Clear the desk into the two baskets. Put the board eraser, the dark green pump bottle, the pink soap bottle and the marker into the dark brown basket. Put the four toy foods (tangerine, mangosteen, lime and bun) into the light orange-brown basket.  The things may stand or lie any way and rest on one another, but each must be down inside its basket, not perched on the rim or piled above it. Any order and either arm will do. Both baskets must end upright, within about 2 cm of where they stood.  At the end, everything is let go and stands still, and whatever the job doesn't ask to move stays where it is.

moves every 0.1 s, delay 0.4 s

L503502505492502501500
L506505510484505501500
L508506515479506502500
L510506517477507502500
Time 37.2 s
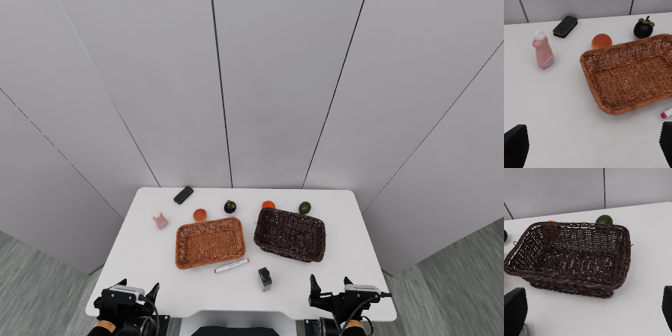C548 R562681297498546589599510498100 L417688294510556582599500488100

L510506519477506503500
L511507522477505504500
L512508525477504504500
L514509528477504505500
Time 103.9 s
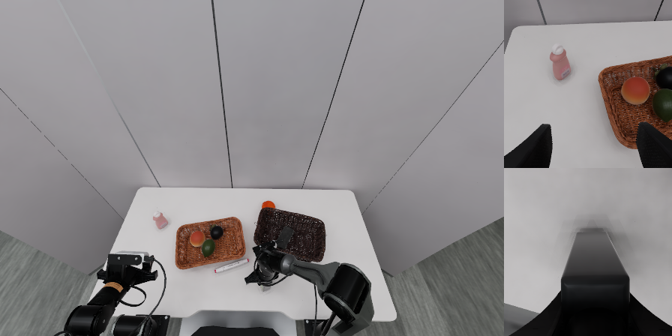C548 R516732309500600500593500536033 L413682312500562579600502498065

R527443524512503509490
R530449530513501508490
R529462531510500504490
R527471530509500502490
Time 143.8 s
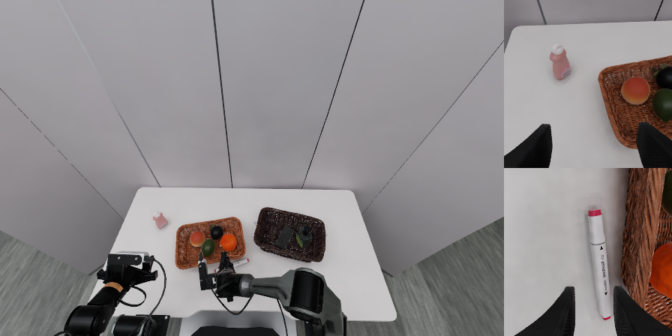C548 R478731314493591541479458588028 L413682312500562579600502498065

R495515511
R495513511
R494513510
R494511507
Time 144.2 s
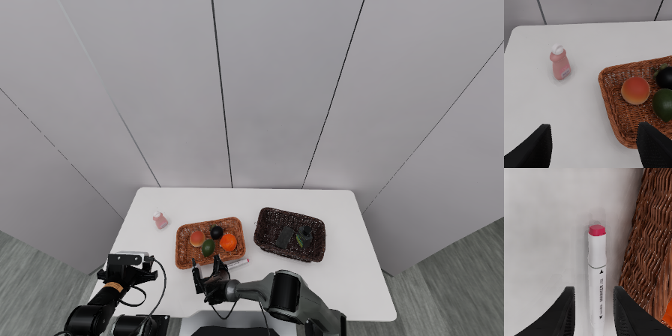C548 R474740317500587549472453584028 L413682312500562579600502498065

R494510506
R494509506
R494509506
R494509506500499503500
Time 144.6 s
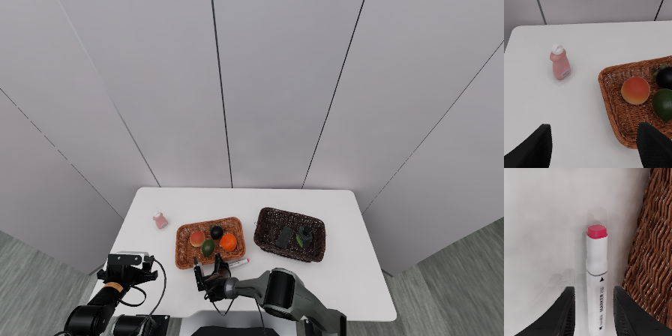C548 R475744320502587549472453584028 L413682312500562579600502498065

R494507506
R494505504
R495504502
R495503501
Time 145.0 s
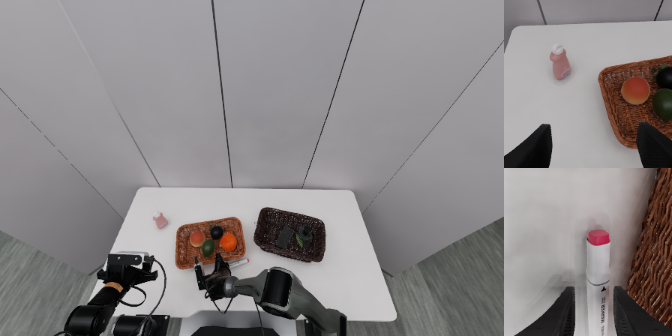C548 R475746322501587549472453584028 L413682312500562579600502498065

R496502501
R496502501
R496502501
R496502501
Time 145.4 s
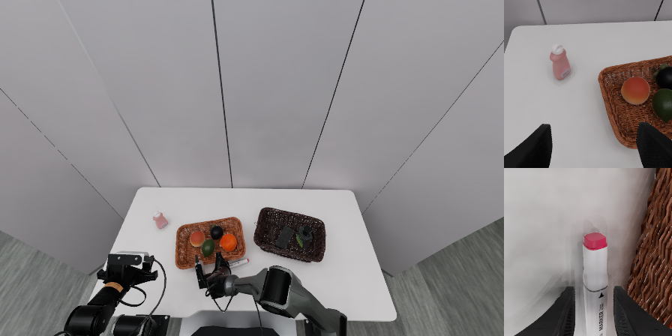C548 R475747323500587549473453584028 L413682312500562579600502498065

R497502500
R498502500
R499502499
hold
hold
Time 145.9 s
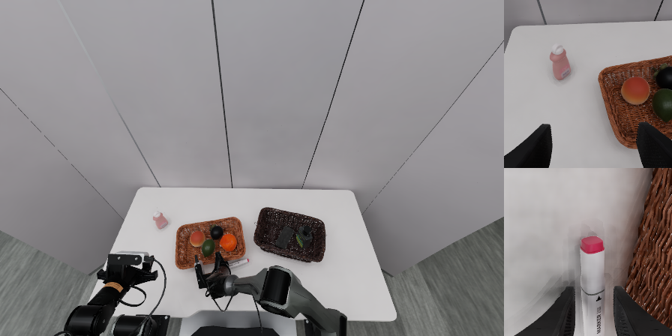C548 R474747323499587549473452584028 L413682312500562579600502498065

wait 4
R501501500500500500471
R501501500500500500471
R501499500500500500484
R501499500500500500484
R501499500500500499484
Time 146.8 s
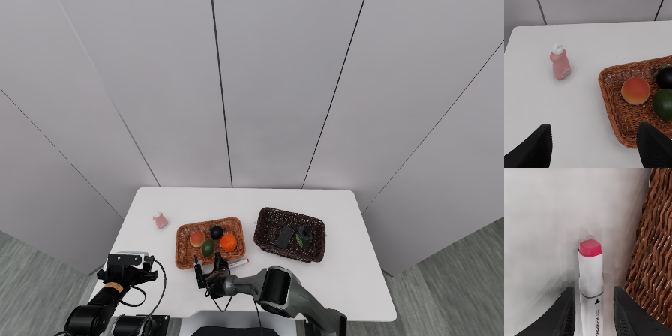C548 R473748323499587549473452583022 L413682312500562579600502498065

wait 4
R507488495
R513477489500500498490
R526463485498501497490
R535451483498502495490
R544446487496504495490
R550445491494506495490
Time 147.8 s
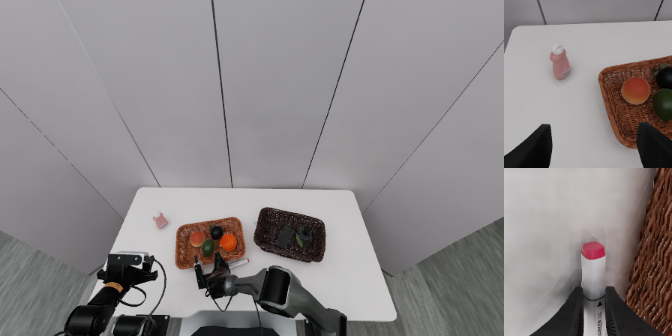C548 R474747323499587549473453584016 L413682312500562579600502498065

R553447500492509497490
R555448508491512499490
R553455516492514501490
R549461519492515502490
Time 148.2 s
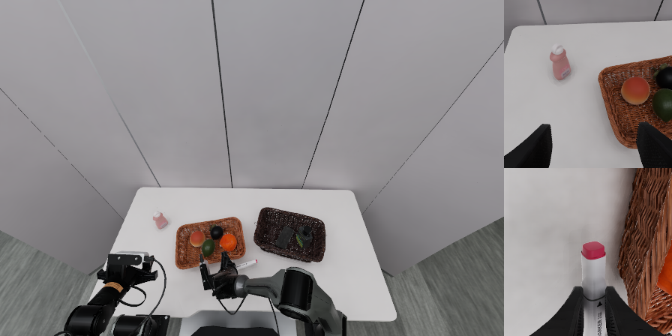C548 R484733318503589545473457586016 L413682312500562579600502498065

R542470521492515502490
R537475522493514502490
R531480525493514502490
R529483527493514502490
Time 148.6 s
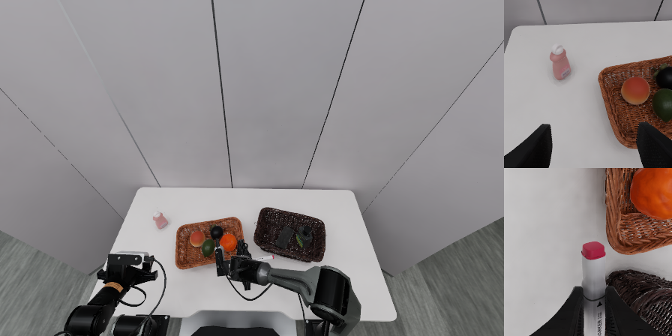C548 R499717321507593536485465592016 L413682312500562579600502498065

R528490530491514502490
R526497531490514501490
R523508530488512501490
R521514528488511500490
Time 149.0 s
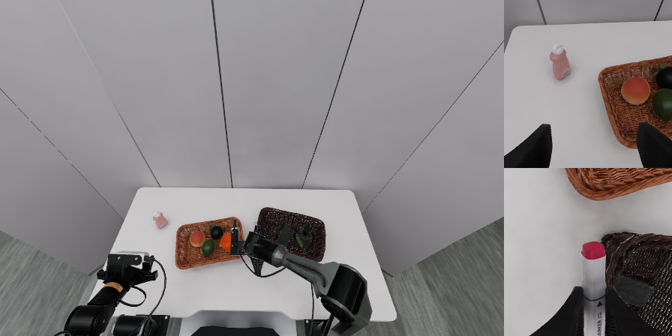C548 R511711330510596527502473596016 L413682312500562579600502498065

R517521525488509501490
R515525523488507502490
R512529520488506502490
R510532517488505501490
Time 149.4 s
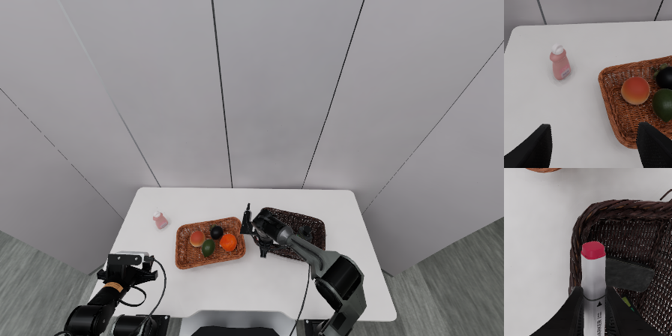C548 R519711341512598515518483597016 L413682312500562579600502498065

R508532512491504500490
R506529508493503499490
R504521506496502499490
R502516506
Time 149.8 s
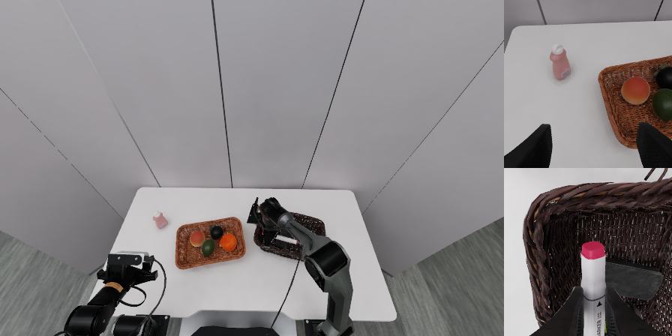C548 R524721349511599501527496596016 L413682312500562579600502498065

R501513505
R501512505
R501510503500500501490
R502509501
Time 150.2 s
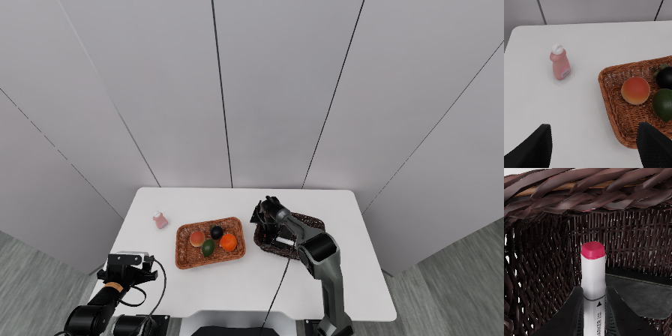C548 R527732351513599491531504595016 L413682312500562579600502498065

R502508500
R501508499
R501508499500501500490
R502508499
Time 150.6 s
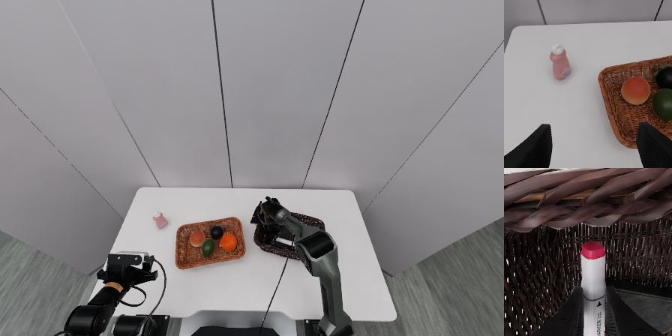C548 R528736353512599492532504595016 L413682312500562579600502498065

R502505499
R501502499
hold
hold
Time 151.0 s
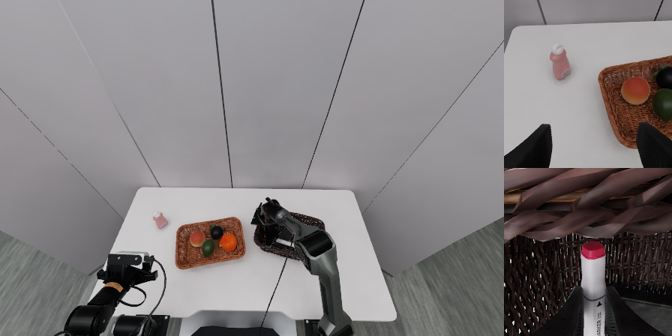C548 R528739353512599491532504595016 L413682312500562579600502498065

hold
hold
hold
hold
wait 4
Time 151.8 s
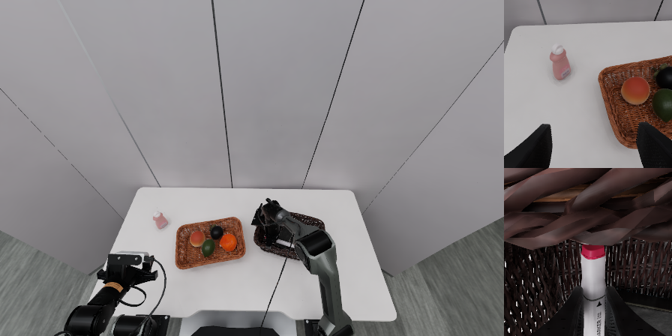C548 R528740353512599491532505595016 L413682312500562579600502498065

hold
R500498500500500500517 L500500500500500500507
R500497500500500500517 L500500500500500500507
R500496500500500500514
R500496501
R504485500
R507474497499501499500
R511463493500504500500 L496504506495498500500
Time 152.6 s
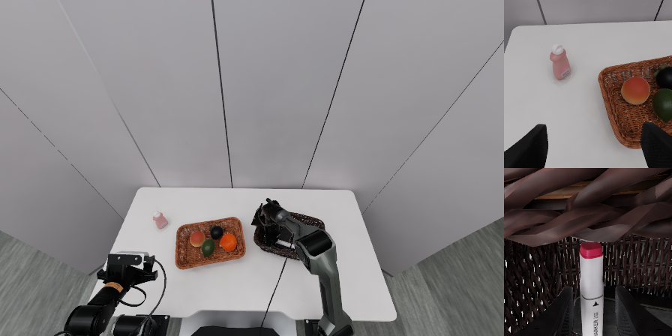C548 R528740352512599491532505595031 L413682312500562579600502498071

R513458491502507501500 L492508512490496501500
R513457490503509503500 L489511517486495501500
R514459486504514504500 L487513522483497502500
R514460483505517505500 L485515525481499503500
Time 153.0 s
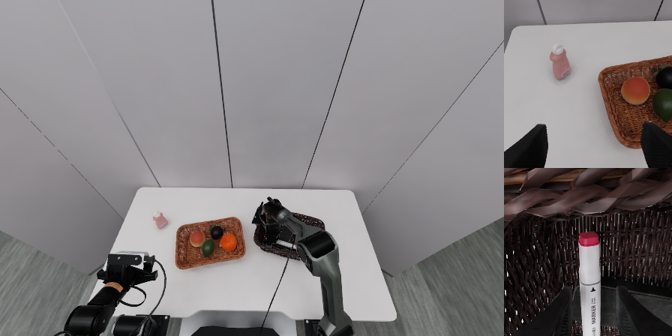C548 R529735352512599492533504594032 L413682312500562578600502499071

R511471485504514504500 L489513520485501502500
R511472484506515505500 L488515522484504502500
R512471482508516507500 L486517525482508502500
R514468479510519509500 L483519530481512501500
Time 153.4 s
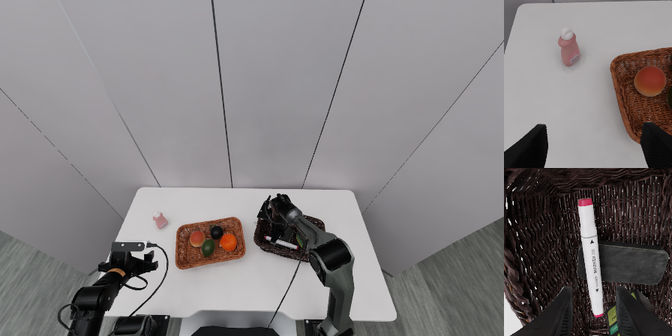C548 R533721350508600497543499590032 L409686318495573568600504503071

R514468479512520510500 L483520532482514500500
R514471478513519511500 L484521532486517499500
R514473477514519511500 L485521533488518498500
R514475476514519511500 L485521533491519497500
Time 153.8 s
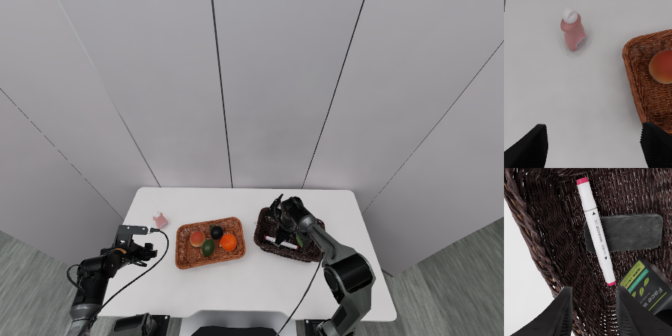C548 R538711344502600504558496581032 L405691325495585553600508498071

R514477476514519512500 L486520534493520496500
R514480476514518513500 L487520534496522495500
R513481476514517513500 L488520534497523495500
R512483477515516513500 L489520535500523495500
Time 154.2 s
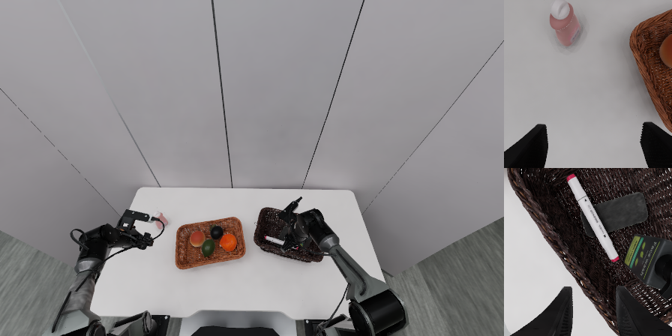C548 R543701335494598519575492566032 L399698336503593538598505479071

R512483477516516513500 L490519535502523495500
R512485478516515513500 L492518534504522496500
R511486480516513512500 L493516531504520496500
R508489486512509509500 L497512522503515497500
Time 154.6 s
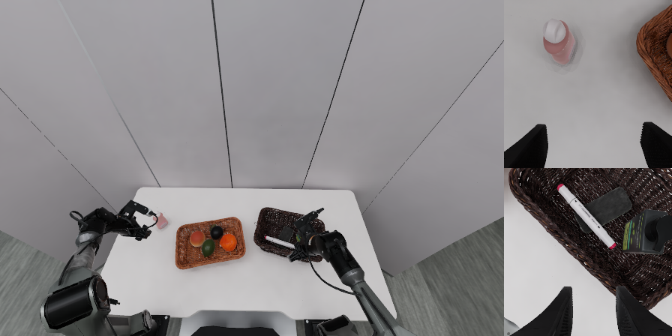C548 R548694326487592536587494548032 L393705348515594531590500456071

R507490488512507508500 L498510518502510497500
R506489490512505507500 L499509515501507497500
R505491490511504505500 L499508514501506497500
R504492492509502503500 L500506511501504498500
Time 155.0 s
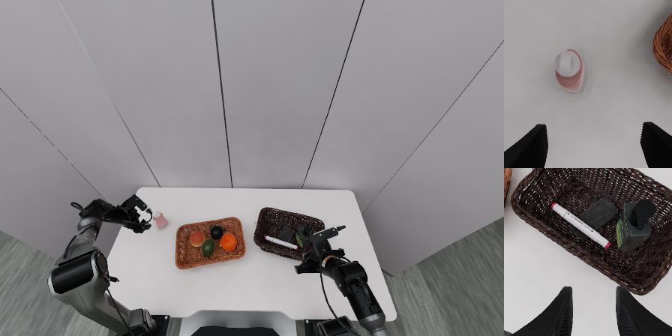C548 R553690317483583554594498533032 L389711360525592531578500437071

R503492494508502502500 L500505508500503498500
R503493495507501502500 L500504508500502498500
R503494495507501502500 L501505508
R503495495506500502500 L502505507500502498500
